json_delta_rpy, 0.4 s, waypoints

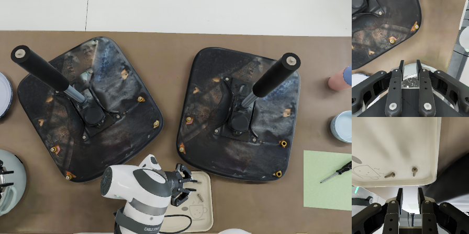R 335 -58 60, -13 -69 -71, 99 -15 -4, 27. L 377 439 273, 0 -1 -100, -100 -7 0, 26. Camera 450 15 874, 15 -1 -99, 1 -100 1

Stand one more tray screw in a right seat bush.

{"right": {"position": {"x": 4.2, "y": -6.4, "z": -18.7}, "rotation": {"roll": -1.5, "pitch": -1.8, "yaw": -0.3}, "grip": 0.30}, "left": {"position": {"x": 0.2, "y": -0.1, "z": 0.1}, "grip": 0.29}}
